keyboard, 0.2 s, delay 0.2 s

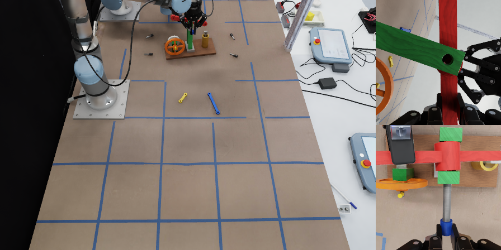R 23 818 1035, -1 100 -4, 99 1 17, 15. L -42 806 1124, 26 3 -96, 34 -94 6, 20. Camera 1018, 0 86 51, 100 0 0

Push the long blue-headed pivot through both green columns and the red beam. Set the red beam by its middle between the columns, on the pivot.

R> x15 L> f1 x20
